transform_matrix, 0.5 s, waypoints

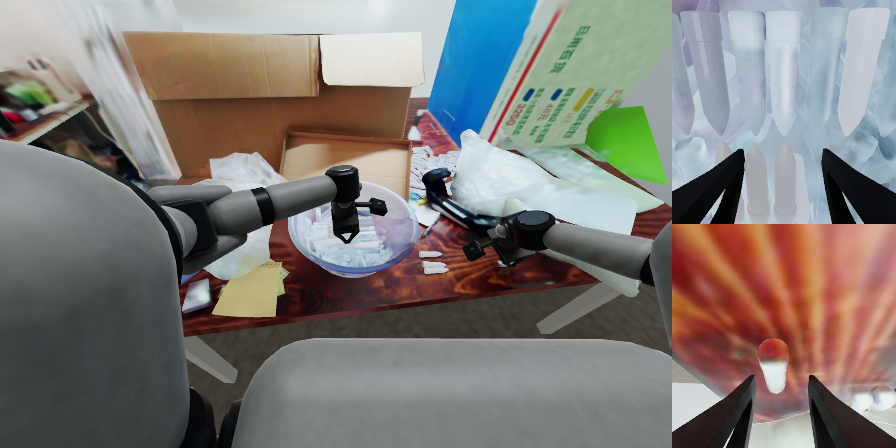R 458 -423 24, 2 -43 -90, 100 4 0, 36. L 517 32 66, 2 -9 -100, -100 -7 -2, 52. Base. Camera 63 59 572, 70 0 -72, 0 -100 0
right matrix: -0.041 0.999 0.016 0.458 0.900 0.043 -0.433 -0.423 -0.434 -0.003 -0.901 0.024; gripper: 0.036
left matrix: 0.071 -0.997 0.024 0.517 -0.993 -0.073 -0.088 0.032 0.090 -0.018 -0.996 0.066; gripper: 0.052
base: 0.000 0.000 0.000

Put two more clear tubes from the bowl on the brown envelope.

right matrix: -0.037 0.999 0.009 0.456 0.901 0.037 -0.433 -0.425 -0.433 -0.008 -0.901 0.018; gripper: 0.037
left matrix: 0.065 -0.998 0.024 0.514 -0.994 -0.067 -0.082 0.058 0.084 -0.019 -0.996 0.064; gripper: 0.053
